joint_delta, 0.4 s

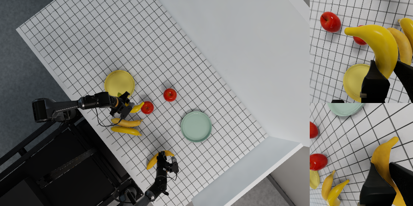R joints -5 84 -35 45 32 -11, 289 -238 64, 39 33 -86, -40 -78 -48, 35. L joints -28 88 -68 -8 56 54, 302 108 155, 20 -30 -93, -96 -24 -13, 41. Camera 403 -13 1368, 2 3 -100, 79 -62 0

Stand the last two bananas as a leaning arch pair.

R393548505713606273485 L474537422380531454482
